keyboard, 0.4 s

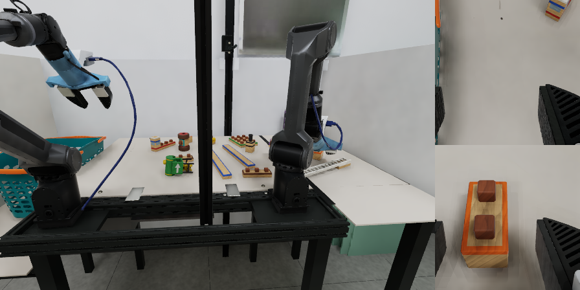R 401 275 794, 49 52 70, 82 -1 -57, 58. L -387 83 681, 1 75 66, 100 -1 -1, 59. Camera 318, 0 31 95, 100 0 0

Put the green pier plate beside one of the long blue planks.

R> d8 r18 w11 k13 j7 z2
